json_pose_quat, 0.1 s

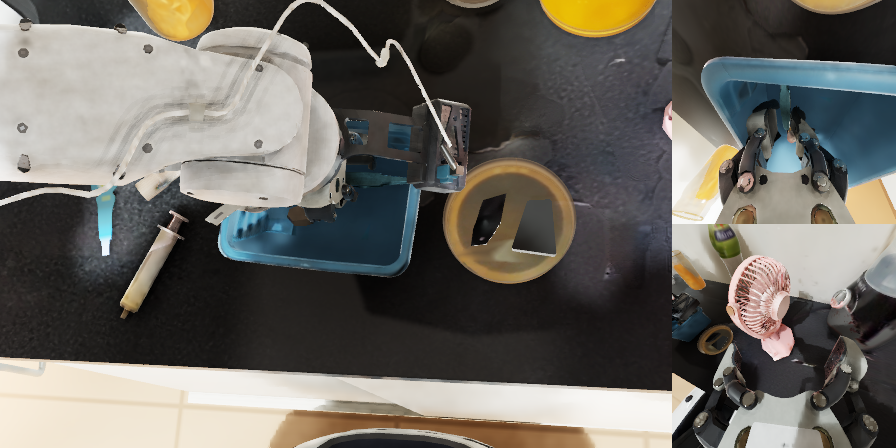R 349 -450 165, 89 36 -28, 37 -93 -4, 120. L 392 -38 21, 20 -2 -98, -98 5 -20, 15. Camera 150 -209 699, 27 24 -93, 7 -97 -23
{"right": {"position": [0.349, -0.450, 0.165], "rotation": [0.128, -0.788, -0.136, -0.586], "gripper": 0.120}, "left": {"position": [0.392, -0.038, 0.021], "rotation": [0.064, -0.684, 0.723, -0.077], "gripper": 0.015}}

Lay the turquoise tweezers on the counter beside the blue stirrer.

{"left": {"position": [0.393, -0.038, 0.016], "rotation": [0.064, -0.685, 0.722, -0.076], "gripper": 0.014}}
